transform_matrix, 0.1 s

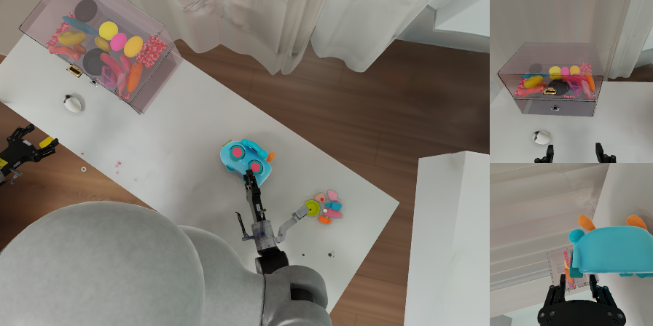R 233 -124 136, 92 35 -17, -23 13 -96, 40. L 265 427 256, 75 -32 -57, -40 -92 0, 69. Camera 167 -120 1123, 11 1 -99, 12 -99 0
right matrix: 0.320 -0.231 0.919 0.233 -0.926 0.130 0.355 -0.124 -0.202 -0.964 -0.172 0.136; gripper: 0.040
left matrix: 0.527 -0.396 0.752 0.265 -0.228 -0.918 -0.323 0.427 0.819 -0.001 -0.574 0.256; gripper: 0.069

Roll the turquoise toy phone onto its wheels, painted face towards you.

right matrix: 0.321 -0.232 0.918 0.220 -0.926 0.127 0.355 -0.129 -0.199 -0.964 -0.174 0.138; gripper: 0.041
